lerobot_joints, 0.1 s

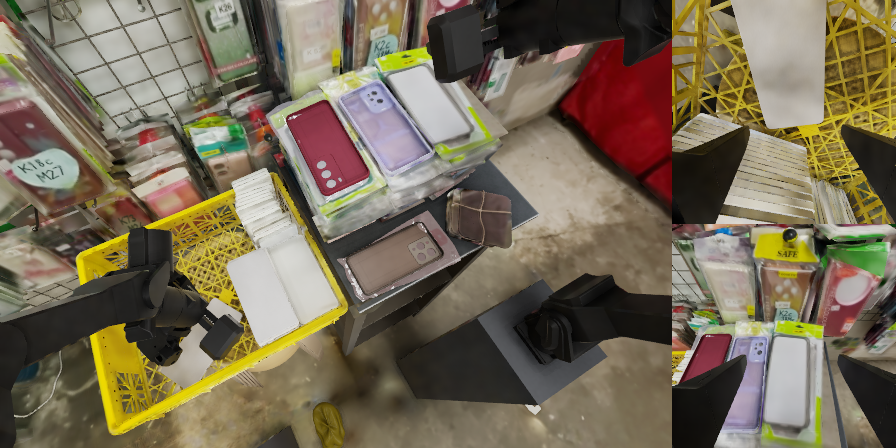R joints 0 70 74 -44 0 0, 352 -291 486, 77 0 -63, 0 -100 1, 86. L joints -17 116 52 -19 9 -132, 307 168 123, 7 -18 -98, 91 42 -1, 86. Camera 80 31 752, 40 -21 -89, -47 -88 0
{"right_j1.pos": -0.2, "right_j2.pos": 69.5, "right_j3.pos": 73.5, "right_j4.pos": -43.5, "right_j5.pos": 0.3, "right_j6.pos": -0.3, "right_grip.pos": 99, "left_j1.pos": -17.0, "left_j2.pos": 115.5, "left_j3.pos": 52.2, "left_j4.pos": -19.3, "left_j5.pos": 8.8, "left_j6.pos": -132.0, "left_grip.pos": 100}

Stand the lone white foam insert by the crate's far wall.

{"right_j1.pos": -0.2, "right_j2.pos": 69.5, "right_j3.pos": 73.5, "right_j4.pos": -43.5, "right_j5.pos": 0.3, "right_j6.pos": -0.3, "right_grip.pos": 99, "left_j1.pos": -17.0, "left_j2.pos": 116.5, "left_j3.pos": 52.1, "left_j4.pos": -18.2, "left_j5.pos": 8.9, "left_j6.pos": -132.0, "left_grip.pos": 100}
